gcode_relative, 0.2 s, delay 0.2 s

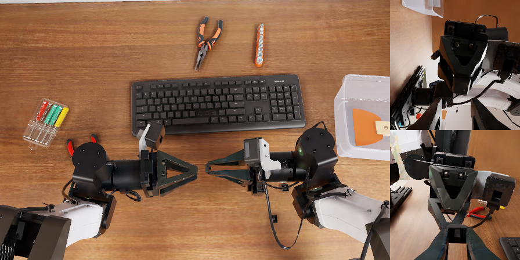R 225 -15 185, 2 100 -4, 100 -2 7, 16. L 218 29 180, 0 -100 -1, 5 -1 100, 26. Camera 27 35 897, 36 -2 -93, -3 -100 1

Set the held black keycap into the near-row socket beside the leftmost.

T1 G91 G1 X-0.5 Y-0.1 Z0.3 A0.1 B0.4 C0.2 S11.7
T2 G91 G1 X0.0 Y0.3 Z0.9 A-0.1 B-0.5 C0.0 S27.0
